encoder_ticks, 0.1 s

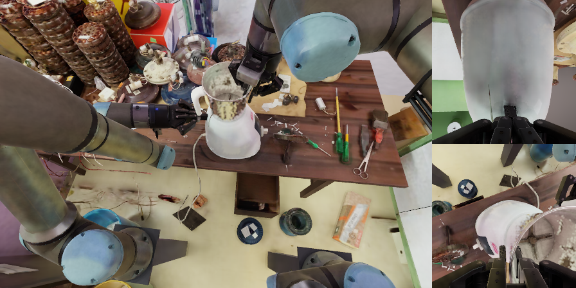R joints 105 -94 97 -97 -84 37, 421 -31 323, 4 13 -99, 35 93 13, 12. L joints 76 -63 137 -226 -149 26, 427 101 196, 24 -94 -25, 97 24 0, 0. Camera 66 -9 756, 43 10 -90, 11 -99 -6
3242,976,3148,946,1090,2467,12,2909,1333,3612,-529,357,2339,0

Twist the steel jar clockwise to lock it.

3242,976,3148,947,1090,2467,0,2909,1333,3612,-529,357,2339,0
